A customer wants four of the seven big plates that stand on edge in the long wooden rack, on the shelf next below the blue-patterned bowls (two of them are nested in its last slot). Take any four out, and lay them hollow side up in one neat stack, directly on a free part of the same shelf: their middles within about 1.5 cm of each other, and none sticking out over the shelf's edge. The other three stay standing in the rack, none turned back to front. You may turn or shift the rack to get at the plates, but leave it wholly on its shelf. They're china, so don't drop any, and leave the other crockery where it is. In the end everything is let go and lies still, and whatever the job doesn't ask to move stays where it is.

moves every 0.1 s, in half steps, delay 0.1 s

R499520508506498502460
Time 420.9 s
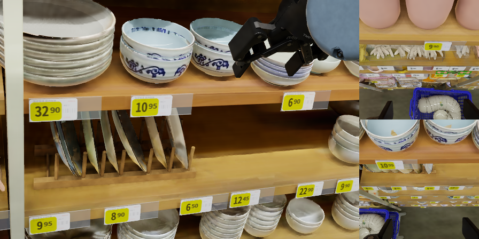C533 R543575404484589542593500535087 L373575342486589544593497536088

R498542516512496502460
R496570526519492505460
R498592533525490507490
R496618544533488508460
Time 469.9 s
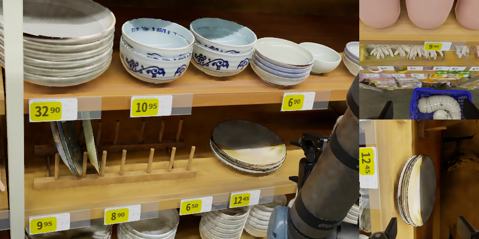C533 R589648457468544584484410541078 L373575342486589544593497536088

hold
hold
hold
hold
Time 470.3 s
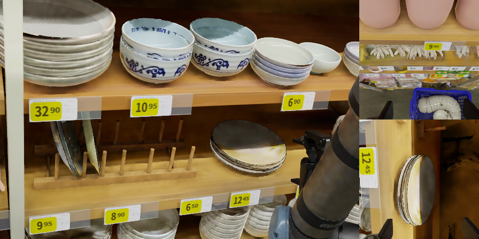C533 R589647456468544584484410541087 L373575342486589544593497536088

hold
hold
hold
hold
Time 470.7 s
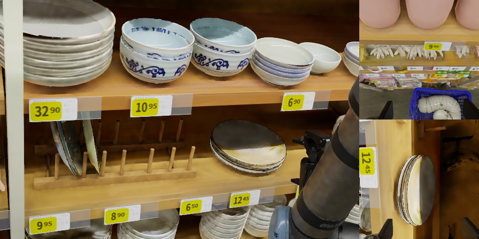C533 R589647456468544584484410541087 L373575342486589544593497536088

hold
hold
hold
hold
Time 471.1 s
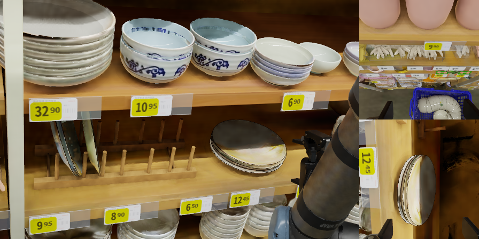C533 R589647456468544584484410541087 L373575342486589544593497536088

hold
hold
hold
hold
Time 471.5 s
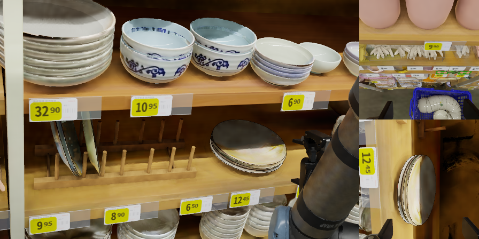C533 R589647456468544584484410541087 L373575342486589544593497536088

done
